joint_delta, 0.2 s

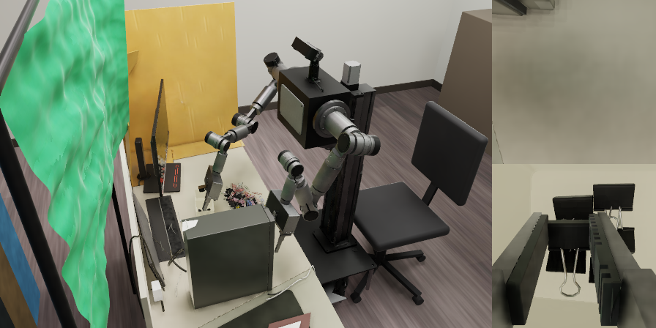R joints 152 -120 -112 -36 -3 83 48, 494 34 35, 36 7 -93, -16 -98 -13, 19. L joints -107 -100 102 -141 18 143 1, 335 401 129, 27 1 -96, 2 -100 -1, 92. Camera 822 1475 1274, -28 -78 -56, -94 34 0

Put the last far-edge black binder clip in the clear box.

R499500499502500497500515
